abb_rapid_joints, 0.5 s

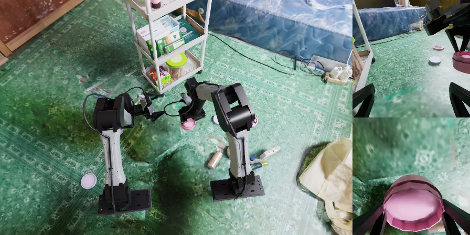R joints 16 123 77 -44 -16 1, 349 -79 157, -8 26 -96, 26 -93 -27, 71. L joints -2 147 68 57 73 24, 455 57 171, 25 -96 -11, -97 -24 -5, 98. Camera -114 14 1070, 47 -3 -88, -11 -99 -2
T_ROB_R: MoveAbsJ [16.2,122.9,77.3,-44.4,-16.0,0.7], vmax, fine, tool0;
T_ROB_R: g_MoveTo 70.9;
T_ROB_L: MoveAbsJ [-1.7,146.8,67.6,57.2,72.8,24.3], vmax, fine, tool0;
T_ROB_L: g_MoveTo 98.2;

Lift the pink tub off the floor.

T_ROB_R: MoveAbsJ [2.9,114.8,70.5,-42.8,-27.9,0.8], vmax, fine, tool0;
T_ROB_R: g_MoveTo 29.7;
T_ROB_L: MoveAbsJ [-7.4,143.1,64.9,55.6,74.3,22.7], vmax, fine, tool0;
